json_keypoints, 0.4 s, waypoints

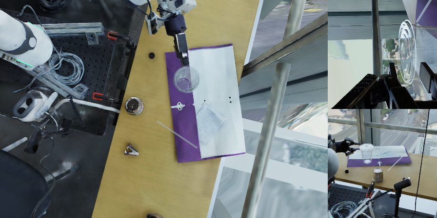R 594 70 134, 48 -87 -6, -2 5 -100, 36. Camera 569 -139 867, -1 4 -100, 97 25 0
{"arm": {"points": [536.5, 174.8, 140.6, 595.0, 68.4, 161.6, 593.6, 71.3, 105.7]}}

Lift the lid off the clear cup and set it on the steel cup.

{"arm": {"points": [536.9, 170.0, 137.9, 594.7, 62.6, 155.7, 592.1, 66.7, 99.6]}}
